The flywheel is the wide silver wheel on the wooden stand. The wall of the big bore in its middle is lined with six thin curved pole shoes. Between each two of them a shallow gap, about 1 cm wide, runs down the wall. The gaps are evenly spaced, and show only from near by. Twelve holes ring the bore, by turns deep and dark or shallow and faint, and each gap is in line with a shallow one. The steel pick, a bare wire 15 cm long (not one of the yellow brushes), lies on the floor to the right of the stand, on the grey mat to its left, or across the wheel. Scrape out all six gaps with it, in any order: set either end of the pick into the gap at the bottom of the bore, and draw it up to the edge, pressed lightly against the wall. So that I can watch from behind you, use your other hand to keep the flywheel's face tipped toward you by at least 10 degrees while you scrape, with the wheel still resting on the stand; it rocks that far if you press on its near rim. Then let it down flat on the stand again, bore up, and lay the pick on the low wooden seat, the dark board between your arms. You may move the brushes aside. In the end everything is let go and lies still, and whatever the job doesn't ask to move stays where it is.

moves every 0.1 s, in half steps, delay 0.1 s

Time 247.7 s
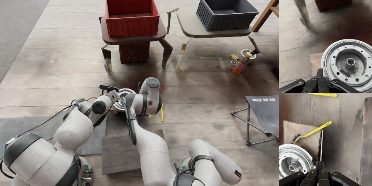C556 R506733365495599512507513401003e537659240 L441731404493577563599515492000e427623269

R526538389494510468498 L396454541480472497540
R523540391494508468498e537534438 L398458535477470489540
R521548395494508468498e535530448 L415468526475476481540
R519552397492508468498 L431474519477480479540
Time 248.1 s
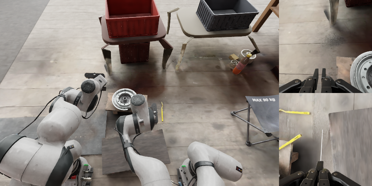C556 R511742341520598506502506400003e544667227 L420723411489587548599507512025e421621272

R517562409492506468498 L462486506483486481540
R512568420493506470498 L480488503489492487540
R505568446495504478498 L500496498496498494540
R502566462495502484498 L502498496498500498540
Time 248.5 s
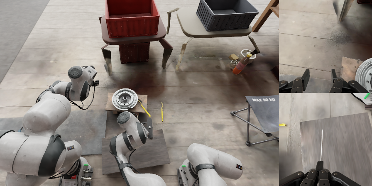C556 R513756325539592501500501400003e546672223 L415721412492591542599500517062e416619276

R499558482496502492498 L506498496500500498531
R496552494 L504500496500500498522
R496534502 L502498496500500500513
R498524500 L504498496
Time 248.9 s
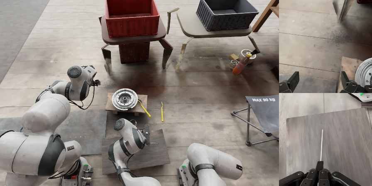C556 R513765323541591500499500400003e545675222 L415721412493591542599500517089e416619275

R498510500 L502498498
R498506502
R498504502
R500504502
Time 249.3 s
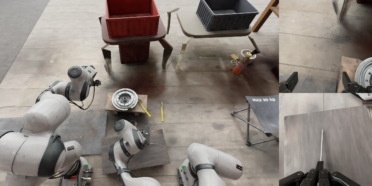C556 R513765323541591500499500400002e545675222 L416721412493591542599500517089e416619275

R500504502
R500504502
R498504502
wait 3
R500498500500500498529
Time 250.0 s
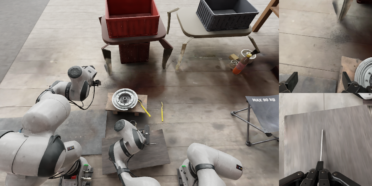C556 R513766323541591500499500400004e544676223 L416721412493591542599500517089e416619275

R500498500500500498529
R500498500500500498526
R502498500500500500517
R500490498500500500540
